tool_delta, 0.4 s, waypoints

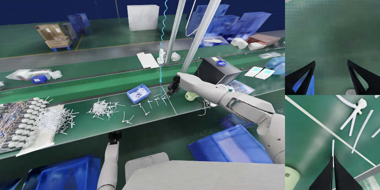R 298 693 540, 0 100 0, -79 0 62, 3. L -301 1030 236, -21 76 61, 98 17 13, 89. Base. Head -12 53. Camera 710, 0 80 60, 100 0 0

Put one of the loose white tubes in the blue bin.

R500502424499500500497 L500500500500500500499 B500500500
